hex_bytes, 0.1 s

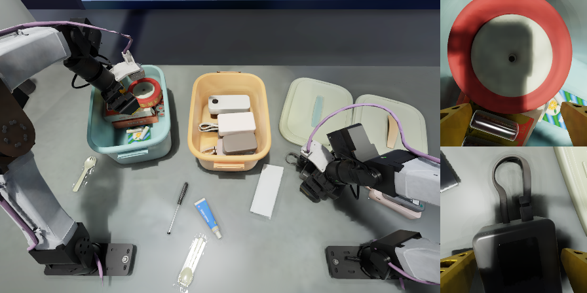R 283 583 233, -8 93 35, 71 -19 68, 86. L -283 500 446, 27 94 18, 61 -2 -80, 94. Camera 608, 0 87 49, 100 0 0

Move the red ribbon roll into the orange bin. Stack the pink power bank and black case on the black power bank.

79382A74E82280B7EE1587F88048117F07FC7FA00A
